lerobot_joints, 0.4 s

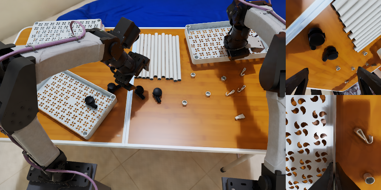R joints 7 143 125 -68 9 86, 499 -273 47, 9 -15 -98, -98 -20 -6, 2. L joints -29 101 72 -40 13 -88, 329 84 113, 18 -36 -91, 80 -49 35, 71. Camera -73 2 704, 49 9 -87, 10 -99 -5
{"right_j1.pos": 7.2, "right_j2.pos": 142.7, "right_j3.pos": 124.7, "right_j4.pos": -68.0, "right_j5.pos": 9.4, "right_j6.pos": 85.9, "right_grip.pos": 2, "left_j1.pos": -28.9, "left_j2.pos": 101.4, "left_j3.pos": 72.0, "left_j4.pos": -40.4, "left_j5.pos": 13.4, "left_j6.pos": -87.7, "left_grip.pos": 80}

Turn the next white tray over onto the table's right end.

{"right_j1.pos": 6.9, "right_j2.pos": 145.3, "right_j3.pos": 123.7, "right_j4.pos": -67.6, "right_j5.pos": 11.4, "right_j6.pos": 86.5, "right_grip.pos": 0, "left_j1.pos": -31.6, "left_j2.pos": 112.7, "left_j3.pos": 87.4, "left_j4.pos": -59.3, "left_j5.pos": 3.8, "left_j6.pos": -86.9, "left_grip.pos": 80}
